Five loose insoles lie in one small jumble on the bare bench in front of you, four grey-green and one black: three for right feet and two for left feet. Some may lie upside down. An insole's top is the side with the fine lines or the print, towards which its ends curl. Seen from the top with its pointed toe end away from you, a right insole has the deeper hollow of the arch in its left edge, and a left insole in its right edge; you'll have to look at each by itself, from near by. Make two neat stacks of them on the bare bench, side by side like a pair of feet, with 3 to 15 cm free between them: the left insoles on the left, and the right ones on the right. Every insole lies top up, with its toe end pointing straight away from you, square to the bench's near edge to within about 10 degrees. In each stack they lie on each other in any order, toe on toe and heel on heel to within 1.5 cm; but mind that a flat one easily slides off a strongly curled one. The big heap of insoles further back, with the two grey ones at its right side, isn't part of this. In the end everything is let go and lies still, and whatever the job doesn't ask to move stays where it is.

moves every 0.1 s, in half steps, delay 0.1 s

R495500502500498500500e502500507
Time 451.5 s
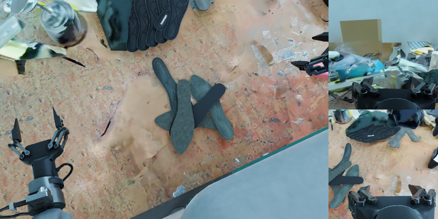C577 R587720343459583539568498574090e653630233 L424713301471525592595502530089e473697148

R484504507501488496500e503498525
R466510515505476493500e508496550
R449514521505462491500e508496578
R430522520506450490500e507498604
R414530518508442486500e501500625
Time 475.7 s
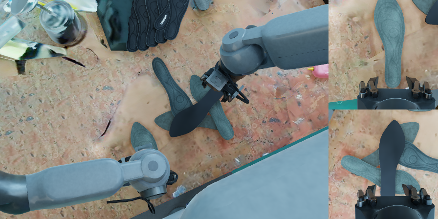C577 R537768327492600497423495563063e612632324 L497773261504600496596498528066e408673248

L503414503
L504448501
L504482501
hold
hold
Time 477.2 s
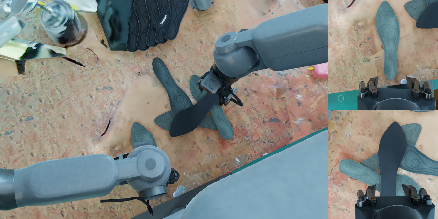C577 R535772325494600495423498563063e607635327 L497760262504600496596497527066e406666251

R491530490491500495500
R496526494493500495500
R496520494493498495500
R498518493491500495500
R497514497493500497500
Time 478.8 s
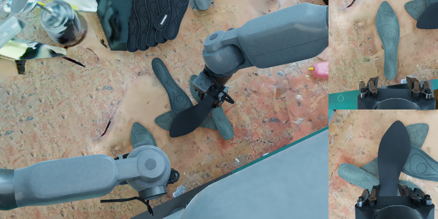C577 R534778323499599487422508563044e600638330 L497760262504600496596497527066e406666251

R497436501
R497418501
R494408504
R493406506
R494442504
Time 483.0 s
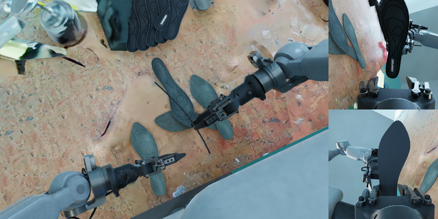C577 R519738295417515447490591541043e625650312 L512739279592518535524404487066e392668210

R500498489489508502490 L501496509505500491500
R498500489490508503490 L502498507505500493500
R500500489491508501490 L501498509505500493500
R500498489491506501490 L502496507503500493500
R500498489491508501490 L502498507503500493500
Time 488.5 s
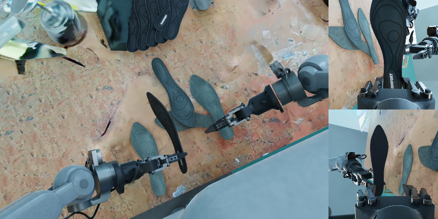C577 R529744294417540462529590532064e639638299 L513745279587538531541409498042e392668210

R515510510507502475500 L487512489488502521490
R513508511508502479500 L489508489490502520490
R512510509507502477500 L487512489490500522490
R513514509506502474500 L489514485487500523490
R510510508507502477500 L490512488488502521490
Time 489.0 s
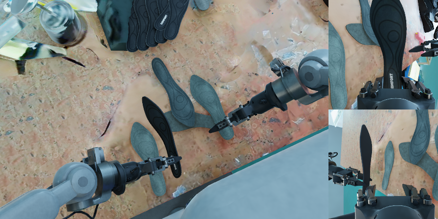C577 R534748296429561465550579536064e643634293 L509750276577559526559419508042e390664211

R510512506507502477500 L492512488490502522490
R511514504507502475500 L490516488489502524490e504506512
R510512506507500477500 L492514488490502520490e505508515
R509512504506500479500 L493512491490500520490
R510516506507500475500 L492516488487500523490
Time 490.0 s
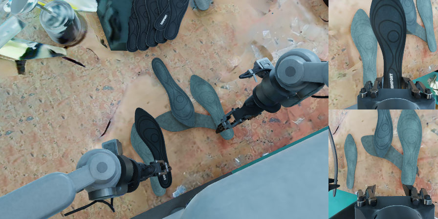C577 R543758298464590475580543541064e641635296 L502761270545589508586454522042e394667223

R506514500503500480500 L491516490489500517490e519518529
R502512501505498482500 L490516492491500518490e519520529
R501512503504498484500 L493514495492500514490
R501510498503500486500 L498512495493500512490
R502510501503500486500 L493514495492500514490
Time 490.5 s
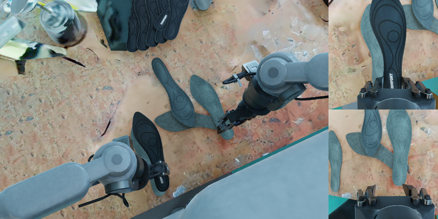C577 R546762299480596479587527542064e636638303 L499765268531595500592470525042e398670231

R503510499503500486500 L496510494493502512490
R502510501502500488500 L494510498496500511490
R501508496502498490500e473498530 L494510498496500509490
R503508499502500490500e474496529 L495508496495500509490
R503506503503500493500 L495506496495500507490
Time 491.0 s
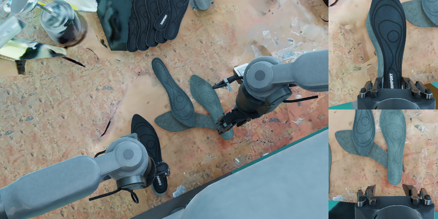C577 R548764298491598481589516542064e630639309 L498768266521598495595481526042e401672237

R500506504502500494500 L496506499497500507490
R503506503501500492500 L496506499497500507490
R504508501501500492500 L499506497495500507490
R501508503503500493500 L496508499495500507490
R504508501503500493500 L496508499497500507490
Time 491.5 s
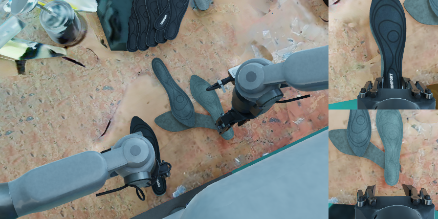C577 R548765299497599483590510542064e626640313 L497769265515599491596488526042e404674241

R505508498501500492500 L494506498497500507490
R505508498501500492500e474498522 L497506497495500507490e509486531
R504508500501500492500e472498522 L497508497495500507490e510484534
R503506503501500492500 L493506502497500507490
R502508505501502492500 L493506497497500507490
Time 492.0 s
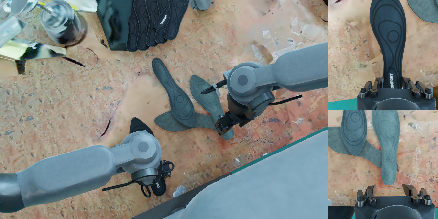C577 R550767299504599484591503542064e621640317 L496771264509599488596495527042e407673246

R501506503 L496504499
Le504488519
Le502486516
L499500504
hold
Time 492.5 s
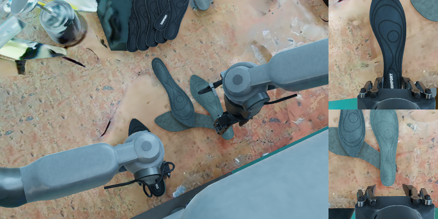C577 R550768299507599485591500542064e619641319 L496772264506599487596497527042e408672249

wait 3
L501518503
L502540501
L501540496
L500530494496498500490
L503518499
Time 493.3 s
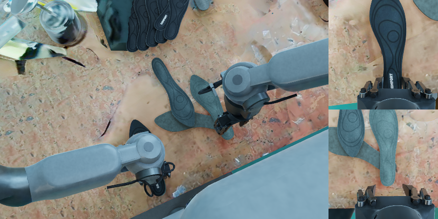C577 R550768299507599485591500542064e619641319 L496778264506599487596497527042e409674249

L501514498
L503510497
L501508496
L501504496500500500524e502494507
L501502498500500500524e502494507
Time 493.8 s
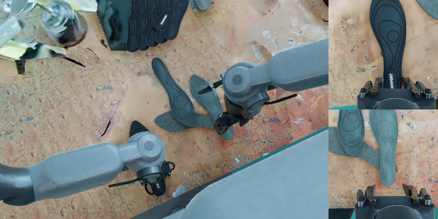C577 R550768299507599485591500542064e619641319 L496781264507599486596498528043e410675249

L500500500500502500520
L500500500500500500505
hold
hold
hold
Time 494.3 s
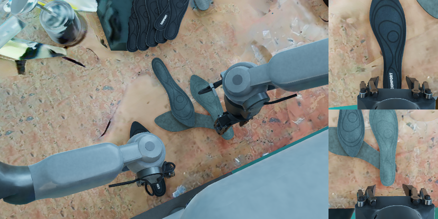C577 R550768299507599485591500542064e619641319 L496781264506599486596498528065e410674250

L500482500
L500464500
L472444489
L443438476
L427434468
L433434463
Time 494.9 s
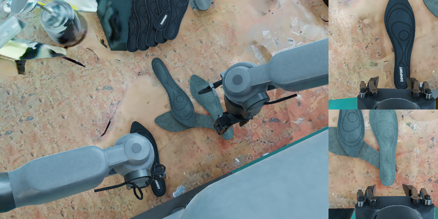C577 R550768299507599485591500542064e619641319 L488770261506599486596498529065e402667244

L431436463
L428436464
L428436464
L429438466
L430438465
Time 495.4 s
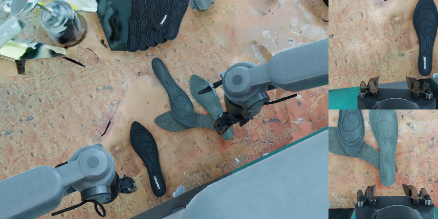C577 R550768299507599485591500542064e619641319 L469755252506599486596498528065e389651224

L428438466
L428440466
L428440466
L459464480
L488488498
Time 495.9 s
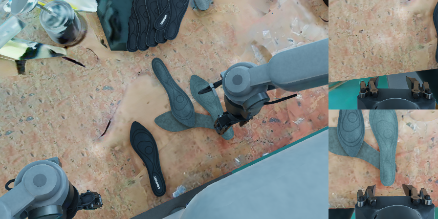C577 R550768299507599485591500542064e619641319 L451741244506599485596498528065e384638198

hold
hold
R499510504
R495522509501500498500
R494528510
R492528510
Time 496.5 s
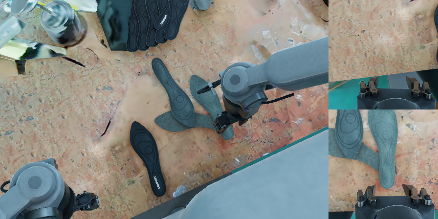C577 R550770300508599485591499541064e617642320 L451740243506599486596498528065e384637195

R492528510501498498500
R495518507
R496520500
R498526499501500498500
R500524500
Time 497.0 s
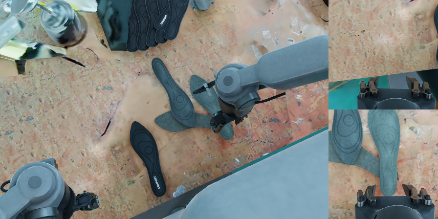C577 R548776302509599486591498542064e613645323 L451740244506599486596498528065e384637195

R498520499500500496500
R501518498
R499514497
R501510498
R498506499500498500460
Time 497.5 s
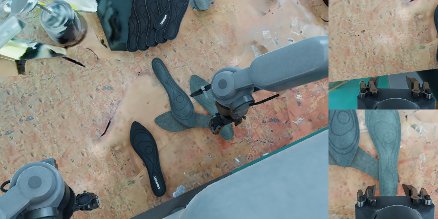C577 R549780302511598485591496541064e609647324 L451740244506599486596498528065e384637195

R498502499500498500460
R498500499500500500467
R500500500500500500481
R500500500500500500481
R500500500500500500481
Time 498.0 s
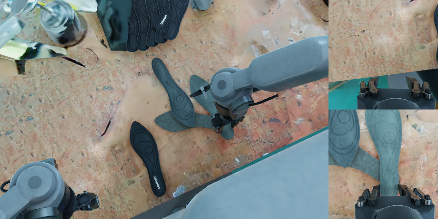C577 R548781302512598485591496542041e609647324 L451740244506599486596498528065e384637195

R500492500
R500484500
R497468501
R495458502
R494438504
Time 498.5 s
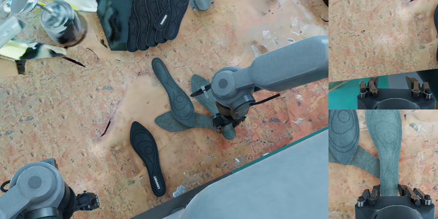C577 R549777301512598485591495542041e610646324 L451740244506599486596498528065e384637195

R494422504
R493412506
R493410506
R493444506
R491478507
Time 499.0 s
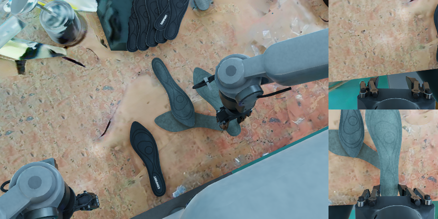C577 R549760301512598485591495542041e616638321 L451740244506599486596498528065e384637195

R497496503
R497496501
R497496501
R497496501
R497498501
R497498501
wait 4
R491502501e492504505
R473512498504500500490e469516520
R447528493510500497490e434534537
R421540476510500497490e403556546
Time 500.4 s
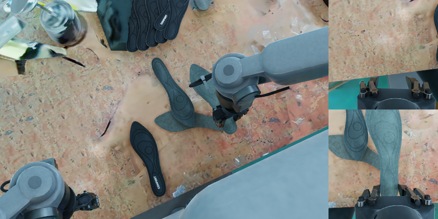C577 R545759302512599488591494541041e613640322 L451740244506599486596498528065e384637195

R393546450509500499490e378576545
R375546420507502503490e359594533
R362542385502502505490e350606517
R361532361497506507490e351610496
R368518346493508508490e360606478
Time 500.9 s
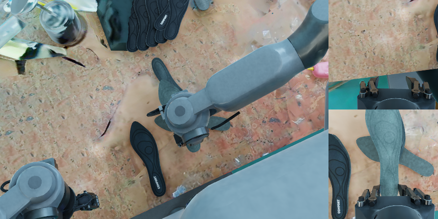C577 R518769287510599496594492534041e585658330 L451740244506599486596498528065e384637195

R389506348491508507490e380592467
R415498371492508505490e407572464
R448496413492504503490e442546473
R477498459e477520487
R495502490
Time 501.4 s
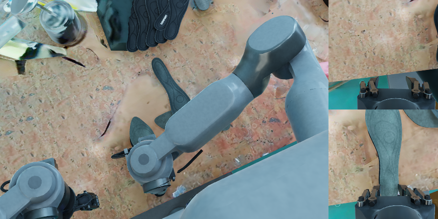C577 R497770260505599490596498529041e562675324 L451740244506599486596498528065e384637195

hold
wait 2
R501514498
R501526498
R503532499
R503524497
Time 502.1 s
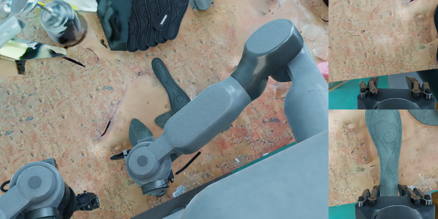C577 R496773260505599490596498528041e561677323 L451740244506599486596498528065e384637195

R503520497
R501522496
R503520499
R503516499
R503510499
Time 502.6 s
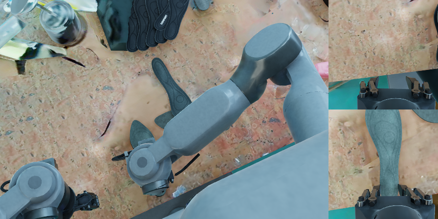C577 R497777260505599490596498528041e561679322 L451740244506599486596498528065e384637195

R503508497
R501506498498500499526
R501504498498500499526
R501502498500500500522
R501500498500500500506
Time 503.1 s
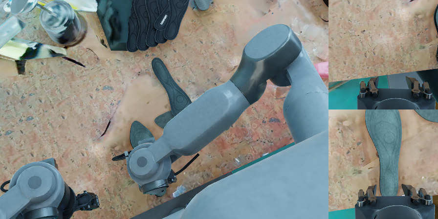C577 R497779260505599489596498528063e562679322 L451740244506599486596498528065e384637195

hold
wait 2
R501484496
R501468496
R497444501
R498428506
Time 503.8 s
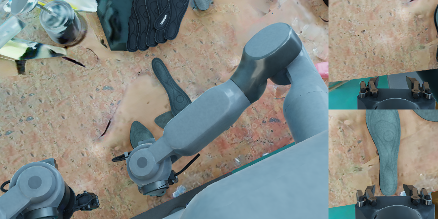C577 R497775259506599489596498528066e561678323 L451740244506599486596498528065e384637195

R496412505e490454526
R494406504e485448527
R493440508
R492478505
hold
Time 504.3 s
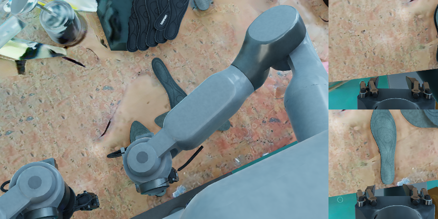C577 R497758259505599489596498528066e560669327 L451740244506599486596498528065e384637195

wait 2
R496508526506498502500e506490507
R484532590517494511500e521468517
R478558674533490519500e547440529
R492566743543484521500e566418534
R518554775545478517500e580404531
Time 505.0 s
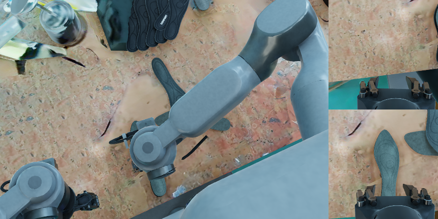C577 R492765281494600504593504535066e565662330 L451740244506599486596498528065e384637195

R550536772543476510500e586402522
R573520740535476503500e581412512
R580510683525480497500e568430502
R564502619517490496500e545454500
R532500551507498498500e522480500
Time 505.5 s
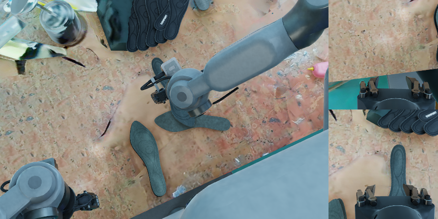C577 R502772334483594529583498555066e582643334 L451740244506599486596498528065e384637195

R510500512
hold
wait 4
R495508509
R489514517
R488518519
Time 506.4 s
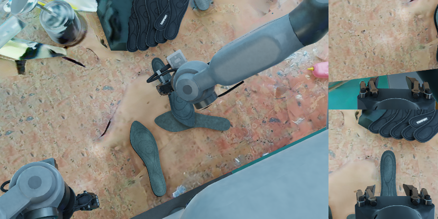C577 R504773340483594531583497556066e583641334 L451740244506599486596498528065e384637195

R485520518
R485520518498500499500
R489514511
R491516507
R491522507
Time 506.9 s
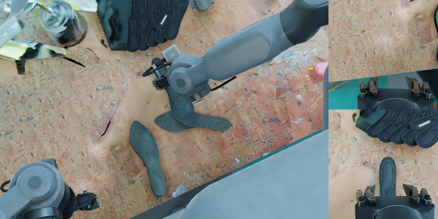C577 R502777344484594531583496556066e580643335 L451740244506599486596498528065e384637195

R491522507
R493520506498500499500
R493518502
R496514500
R496512499
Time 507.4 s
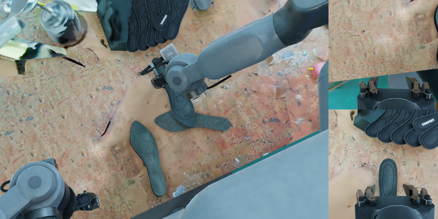C577 R500781346484594530583496556066e578646335 L451740244506599486596498528065e384637195

R496508499498500499460
R499504497498500499460
R497500497498500499465
R497500497500500500483
R496500499500500500485
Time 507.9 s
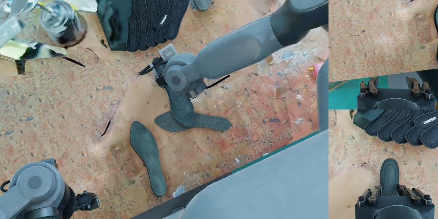C577 R500782346484594529583496556037e577646335 L451740244506599486596498528065e384637195

R498500499500500500485
R499500497500500500485
R499492497
R498484499
R498470499
R498460499
R498440499
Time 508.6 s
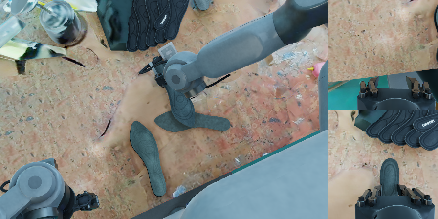C577 R500779346485594529583496556037e578644335 L451740244506599486596498528065e384637195

R497422501
R495412502
R494410504
R495444502509458488490
R494476504516414476490
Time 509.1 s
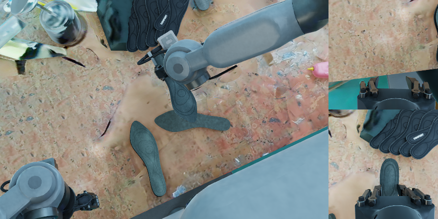C577 R500761346485594529579494561037e583633335 L451740244506599486596498528065e384637195

R500496500519398469490
R501496503520398469490
R500498500520398469490
R503498499521398467490e390404490
R502498501521398467490e367396479
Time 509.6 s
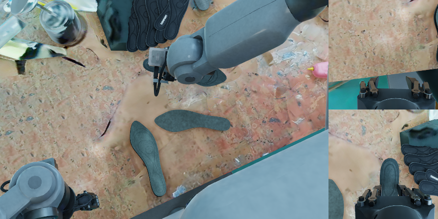C577 R500760346482594529498470595037e573620335 L451740244506599486596498528065e384637195

R502494505524394466490
R502496505514438480490
R502498501505482493490
hold
R497500497
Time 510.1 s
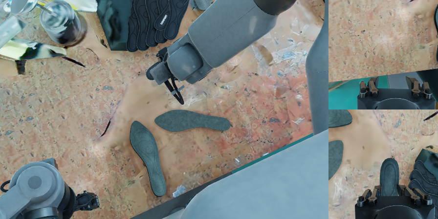C577 R500759347482594530445465576037e554606332 L451740244506599486596498528065e384637195

R497500497
R497500497
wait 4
R490504494497498501490e497506501
R461520479488494504490e493522506
R426536459476490506490e489544511
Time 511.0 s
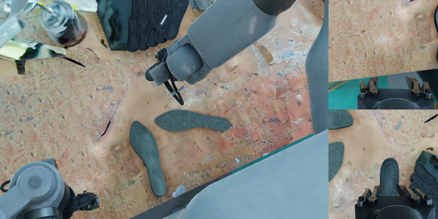C577 R498760346480594528444466575037e553607332 L451740244506599486596498528065e384637195

R402546443467486507490e486564514
R393546433462484509490e484578513
R400542431463482507490e488584510
R419534439466480504490e489584506
R437528448469482503490e490578503
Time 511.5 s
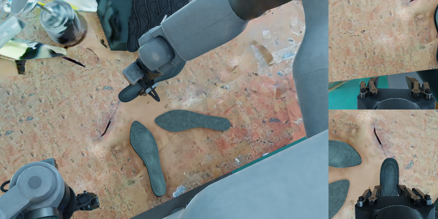C577 R475770330474596495433485573037e550622334 L451740244506599486596498528065e384637195

R458522465476488501490e494564500
R477514481485494501490e498542499
R490506492e500518500
hold
hold
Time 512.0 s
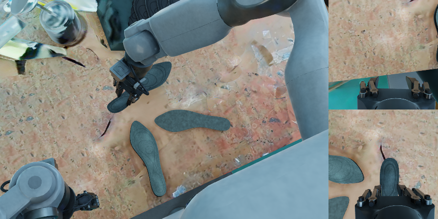C577 R468773323474594479427495569037e549633334 L451740244506599486596498528065e384637195

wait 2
R501512498
R501524498
R501532498
R502526501
R502524501e507530498
